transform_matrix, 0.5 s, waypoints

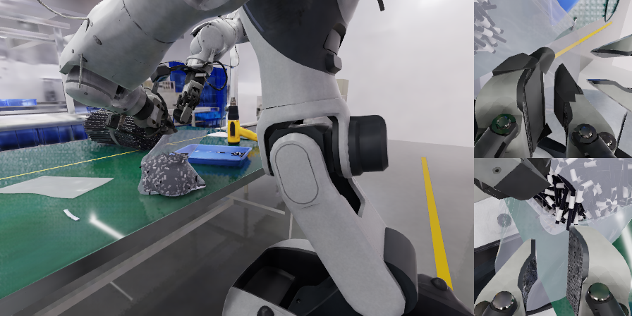R 223 210 197, 0 47 -88, 90 -38 -20, 18. L 222 258 182, 24 -83 -50, 13 -49 86, 0. Camera -302 691 273, 55 -79 -26, -82 -57 0
right matrix: 0.426 0.905 -0.001 0.223 0.799 -0.376 0.469 0.210 0.424 -0.201 -0.883 0.197; gripper: 0.018
left matrix: 0.961 0.133 0.242 0.222 0.276 -0.485 -0.830 0.258 0.007 0.864 -0.503 0.182; gripper: 0.000

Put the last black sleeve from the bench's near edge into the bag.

right matrix: 0.425 0.905 0.001 0.223 0.798 -0.376 0.470 0.198 0.426 -0.199 -0.882 0.224; gripper: 0.019
